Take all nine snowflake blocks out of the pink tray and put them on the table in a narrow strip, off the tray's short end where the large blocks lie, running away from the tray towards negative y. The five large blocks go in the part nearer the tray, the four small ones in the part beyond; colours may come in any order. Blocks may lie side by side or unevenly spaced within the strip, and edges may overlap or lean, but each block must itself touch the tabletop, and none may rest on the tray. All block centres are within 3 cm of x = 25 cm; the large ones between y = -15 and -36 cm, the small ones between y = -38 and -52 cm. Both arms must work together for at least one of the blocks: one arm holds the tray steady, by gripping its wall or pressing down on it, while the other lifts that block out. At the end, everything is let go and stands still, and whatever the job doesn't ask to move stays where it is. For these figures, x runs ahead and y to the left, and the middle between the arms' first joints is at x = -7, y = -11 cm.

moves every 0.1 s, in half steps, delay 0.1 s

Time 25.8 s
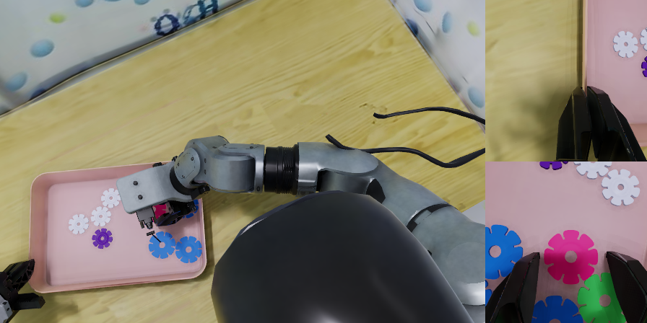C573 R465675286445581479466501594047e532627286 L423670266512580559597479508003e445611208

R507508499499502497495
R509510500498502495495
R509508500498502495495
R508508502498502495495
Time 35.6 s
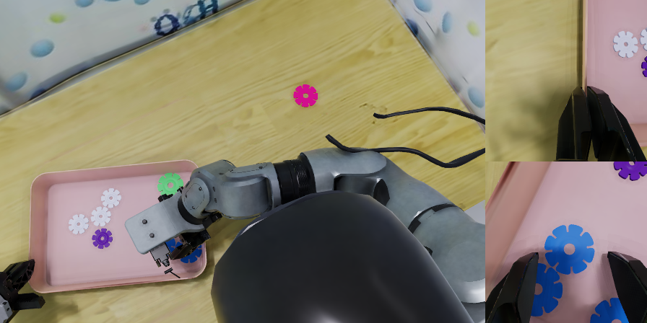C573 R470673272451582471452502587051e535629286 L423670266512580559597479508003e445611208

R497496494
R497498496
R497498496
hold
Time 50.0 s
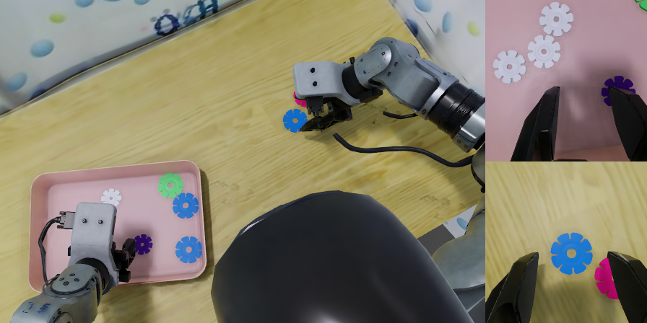C573 R524668323443582494492501600051e576618289 L454674274506587549600498491040e445617211

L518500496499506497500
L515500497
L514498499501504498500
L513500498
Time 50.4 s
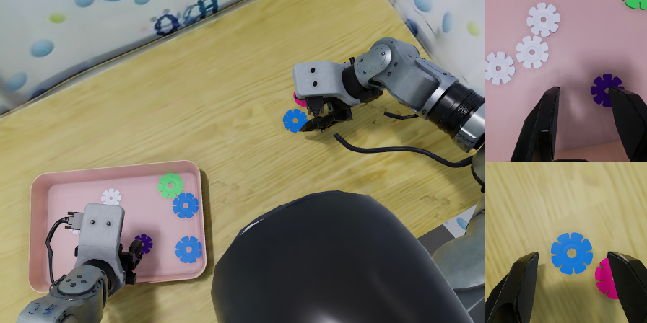C573 R524668323443582494492502600051e576618289 L457673273508587549599498488040e445617211

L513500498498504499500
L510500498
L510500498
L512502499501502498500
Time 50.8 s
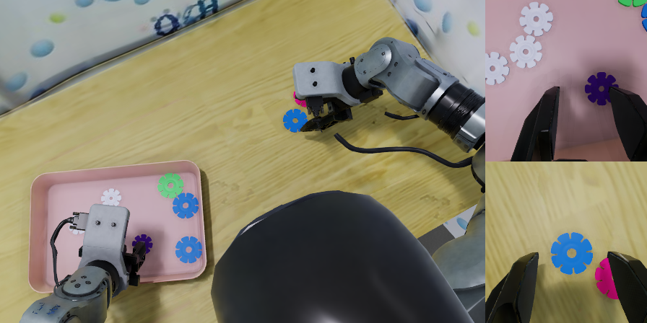C573 R524668323443582494492502600051e576618289 L458674273508587548599498486040e445617211

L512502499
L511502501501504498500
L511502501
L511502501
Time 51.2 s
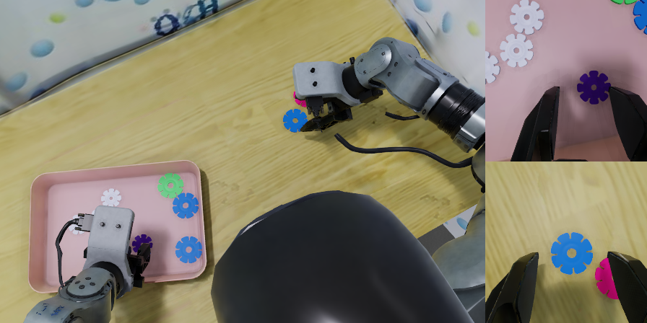C573 R524668323443582494492502600051e576618289 L460674273510587548599497485040e445618211

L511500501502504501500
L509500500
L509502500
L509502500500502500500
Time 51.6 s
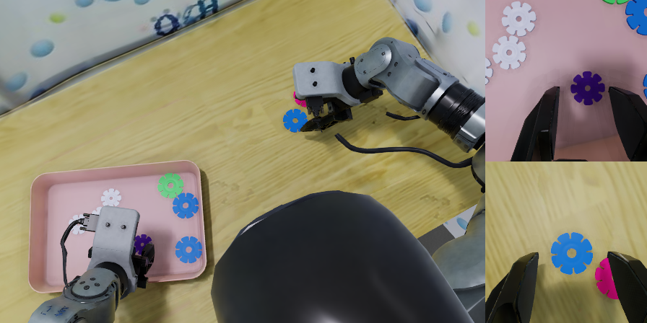C573 R524668323443582494492502600051e576618289 L462674273510587548599497483040e446618211

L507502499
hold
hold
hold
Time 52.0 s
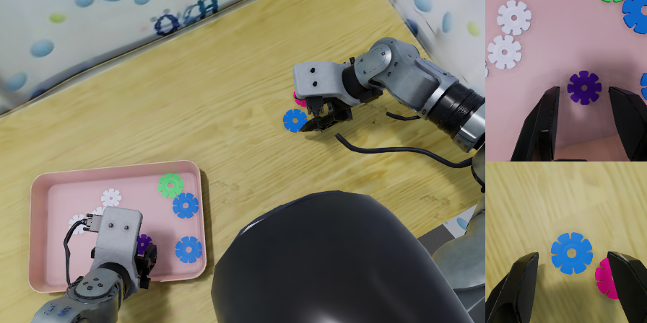C573 R524668323443582494492502600051e576618289 L462675272511587548598497483040e446619211

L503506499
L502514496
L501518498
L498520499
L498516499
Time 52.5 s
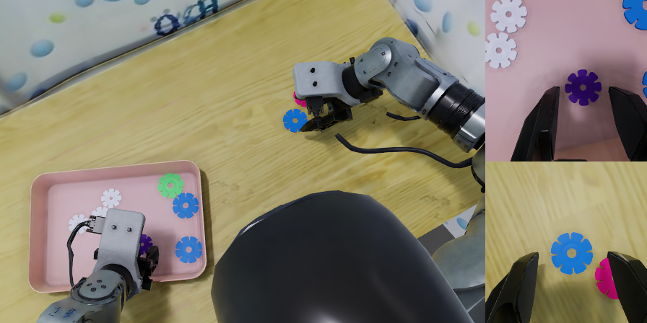C573 R524668323443582494492502600051e576618289 L463677272511587548598498482040e446620210

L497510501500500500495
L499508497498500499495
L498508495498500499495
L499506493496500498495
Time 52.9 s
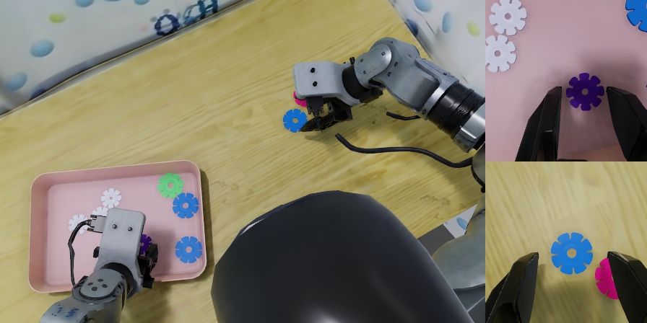C573 R524668323443582494492502600051e576618289 L463677273511586550598498482035e446621211

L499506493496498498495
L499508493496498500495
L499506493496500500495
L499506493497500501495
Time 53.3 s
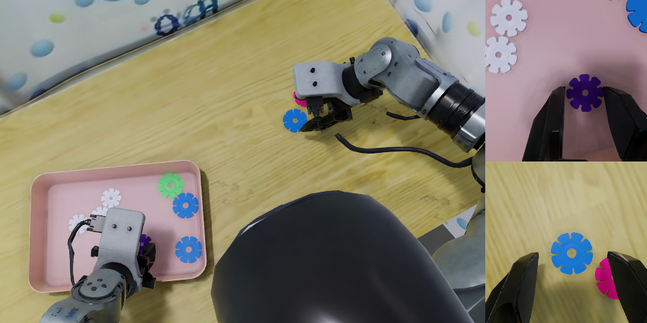C573 R524668323443582494492502600051e576618289 L463677273511586550598498482030e447621211

L501506494498500499495
L499506493498500499495
L500492496496500498508
L502480496
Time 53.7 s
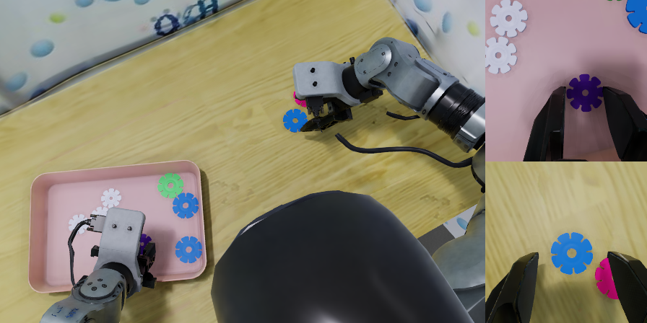C573 R524668323443582494492502600051e576618289 L463677273511586550598498482030e446620211

L499470497
L503460508
L502460513
L502472510
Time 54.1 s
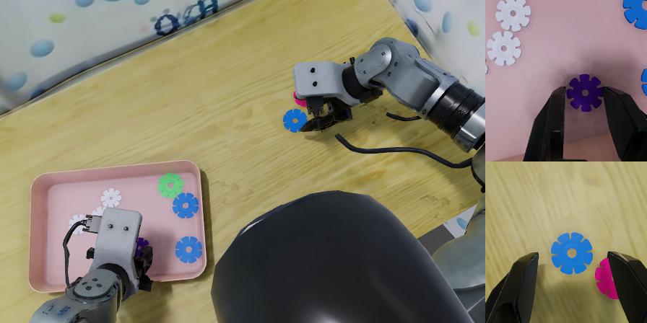C573 R524668323443582494492502600051e576618289 L462673272511588547598497482030e445618211

L501484507
L500490509
L501492507
L501492507
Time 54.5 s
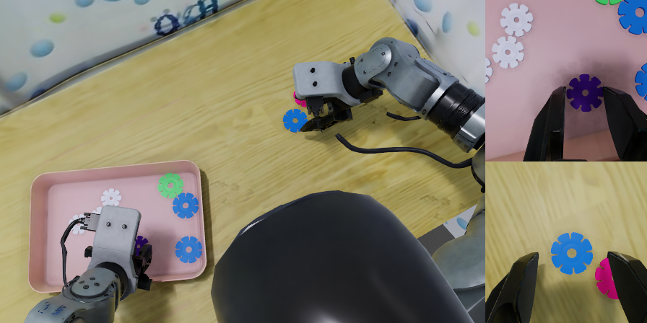C573 R524668323443582494492502600051e576618289 L462672272511588547598497482030e445617211

L501492507
L501492507
L499494506
L500496504
hold
